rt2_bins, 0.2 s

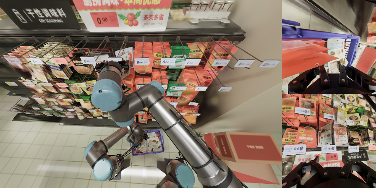R 485 169 1555, 92 23 -32, -23 97 4, 88. L 323 -40 267, -19 -66 -73, 21 -75 63, 48. Camera 80 2 1854, 56 5 -83, 5 -100 -2

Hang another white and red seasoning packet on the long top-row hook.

0 128 128 128 128 128 128 0 126 121 121 129 128 129 116
